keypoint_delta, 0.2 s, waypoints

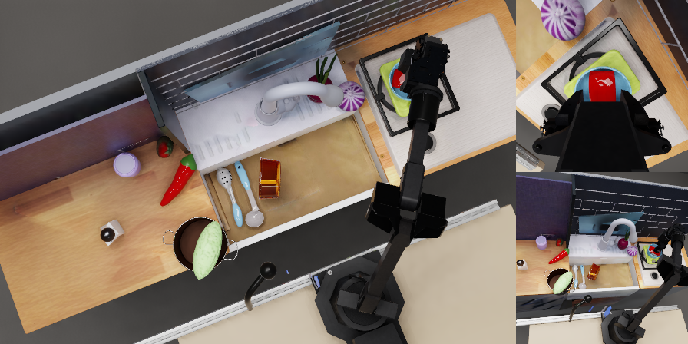R 269 1187 270, -1 100 -1, 28 1 96, 44. Camera 1278, -1 100 8, 100 1 0

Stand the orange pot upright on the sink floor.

R500493499504501508503499499
